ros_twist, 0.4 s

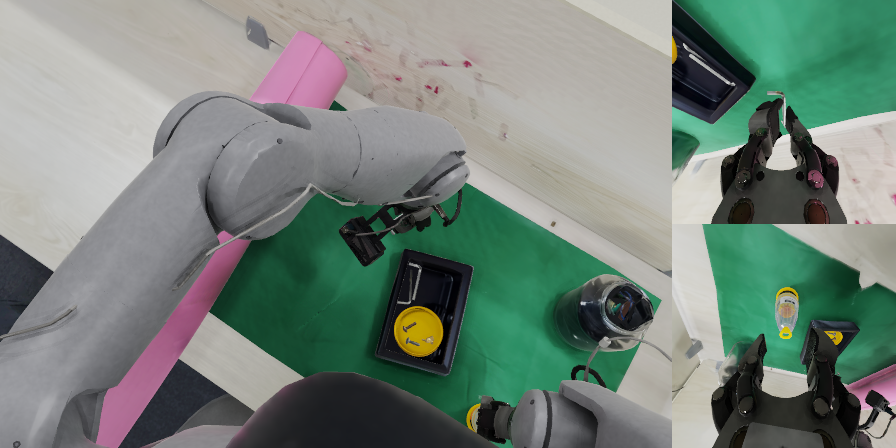R 277 -166 139, 0 0 -100, -38 93 0, 55. L 479 115 61, 1 1 -100, 36 93 1, 3. Camera 175 44 1019, 23 15 -96, 56 -83 0

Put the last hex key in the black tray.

right_twist: {linear: {x: 0.000, y: 0.000, z: 0.000}, angular: {x: 0.00, y: 0.00, z: 0.00}}
right_gripper: {position: 0.056}
left_twist: {linear: {x: -0.122, y: -0.141, z: 0.014}, angular: {x: -0.01, y: -0.01, z: 1.20}}
left_gripper: {position: 0.000}
